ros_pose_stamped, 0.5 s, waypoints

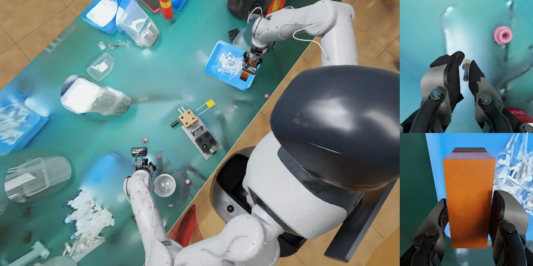R 379 -434 89, -7 21 -98, 97 23 -2, 45. L 453 306 46, 30 -30 -91, -70 -71 0, 4. Camera 215 203 1179, 12 -16 -98, -77 -63 1
right_pose: {position: {x: 0.3794, y: -0.4337, z: 0.0894}, orientation: {x: -0.618, y: -0.779, z: -0.060, w: 0.091}}
right_gripper: {position: 0.0455}
left_pose: {position: {x: 0.4534, y: 0.3058, z: 0.0464}, orientation: {x: 0.903, y: -0.370, z: 0.201, w: 0.082}}
left_gripper: {position: 0.0042}

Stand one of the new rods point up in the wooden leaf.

right_pose: {position: {x: 0.3781, y: -0.4363, z: 0.0788}, orientation: {x: -0.618, y: -0.776, z: -0.078, w: 0.099}}
right_gripper: {position: 0.0308}
left_pose: {position: {x: 0.4511, y: 0.3062, z: 0.0442}, orientation: {x: 0.903, y: -0.372, z: 0.197, w: 0.083}}
left_gripper: {position: 0.0000}
